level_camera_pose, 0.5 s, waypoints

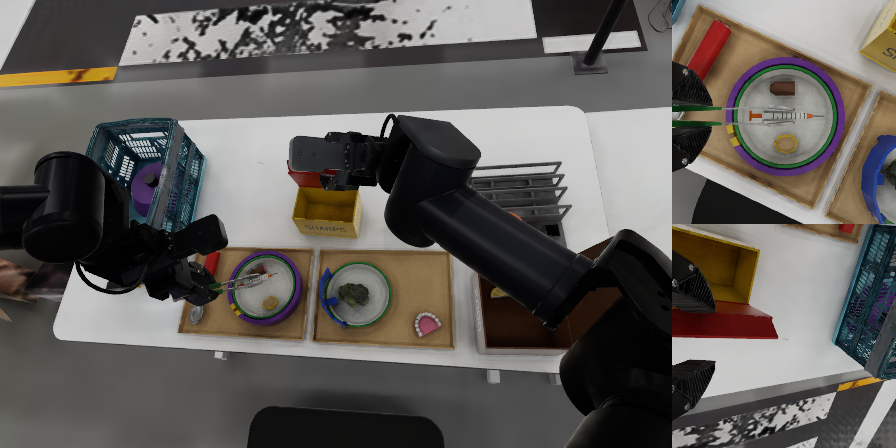R -124 666 433, -50 72 48, 13 -49 86, 42. L -367 732 216, 7 100 3, 34 0 -94, 18. Camera 858, -15 90 41, 99 16 0
R469667358450572548513451586042 L408683304507600503534500406018

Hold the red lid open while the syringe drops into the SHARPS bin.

R469666360450572548514452586042 L409679306507600503535501406000
